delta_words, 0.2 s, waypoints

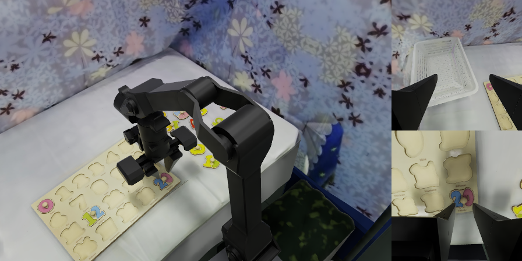R -99 651 448, 2 100 -1, 80 -1 60, 27. L -485 409 236, -45 64 62, 80 -1 60, 86. Camera 698, -2 74 67, 100 3 0

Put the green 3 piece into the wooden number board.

R left 4 up 7 away 36 tipaway 2 cw 4 tipleft 1 close 1 L right 0
